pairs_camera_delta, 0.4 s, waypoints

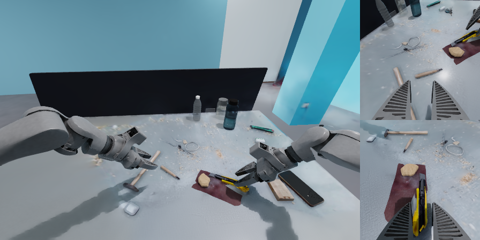R 262 265 655, -51 59 63, 40 -48 78, 49. L -125 182 637, 43 43 79, 59 54 -61, 53. Base. Camera 607, -1 -86 -51

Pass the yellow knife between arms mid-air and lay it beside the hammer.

R: position x=-3 y=+3 z=+4 rotation rx=+0.1 ry=+0.7 rz=+1.0 grip=+1 | L: position x=+0 y=+0 z=+0 rotation rx=-0.4 ry=-0.1 rz=-0.1 grip=+1 | base forward=+0 left=+0 turn_left=+0.0
